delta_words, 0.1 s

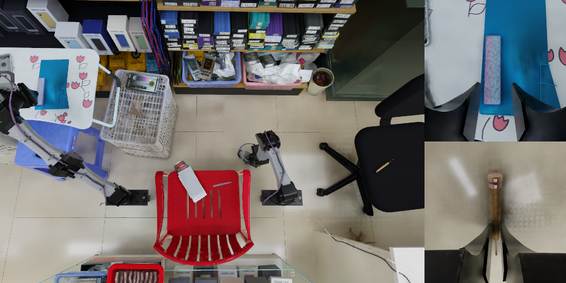R 324 1722 260, -25 96 12, 40 -1 92, 10. L -744 978 441, -8 48 87, 100 2 8, 40. Camera 1738, 2 97 23, 100 -2 0

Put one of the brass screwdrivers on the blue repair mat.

R right 3 down 2 near 4 tipnear 1 cw 1 tipright 1 close 10 L left 5 down 17 away 4 tipnear 1 cw 2 tipright 1 close 1
